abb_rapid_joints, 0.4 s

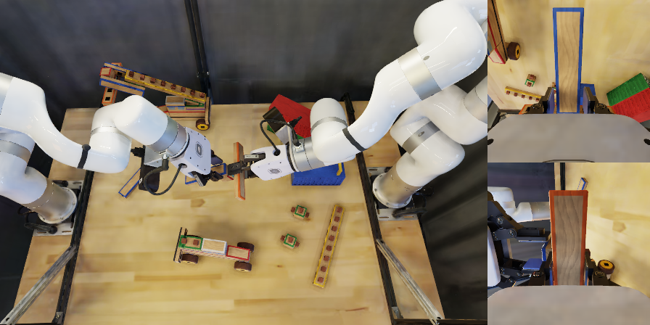R joints 211 14 -211 34 -173 20 258, -2 -41 220, -1 90 -43, -1 -43 -90, 31. L joints -4 -8 3 45 -3 24 182, 1 10 237, -1 -46 -89, 100 1 -2, 39. Camera -350 -63 988, 44 0 -90, -4 -100 -2
T_ROB_R: MoveAbsJ [210.7,13.6,-211.1,34.0,-173.5,19.6,258.1], vmax, fine, tool0;
T_ROB_R: g_MoveTo 31.2;
T_ROB_L: MoveAbsJ [-4.4,-7.7,3.5,45.1,-3.4,23.7,181.9], vmax, fine, tool0;
T_ROB_L: g_MoveTo 38.9;

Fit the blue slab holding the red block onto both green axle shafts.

T_ROB_R: g_MoveTo 19.6;
T_ROB_L: MoveAbsJ [-4.6,-13.1,3.6,36.1,-2.8,20.0,181.3], vmax, fine, tool0;
T_ROB_L: g_MoveTo 39.2;
